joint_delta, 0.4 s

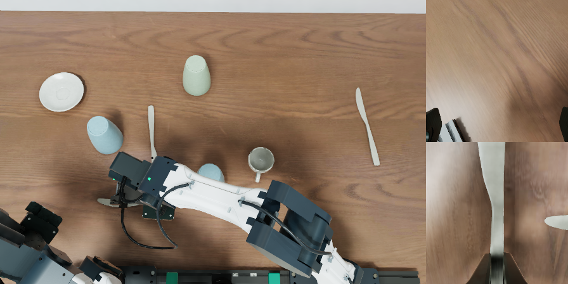R joints 65 123 92 -51 -3 -23, 180 151 41, 0 15 -99, 100 -4 0, 11. L joints 58 27 32 -52 1 0, 99 410 160, 36 58 -73, 85 -53 1, 90. Camera 28 35 899, 34 -1 -94, 0 -100 1

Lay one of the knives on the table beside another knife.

R509524507527484479489 L500500500500500500501
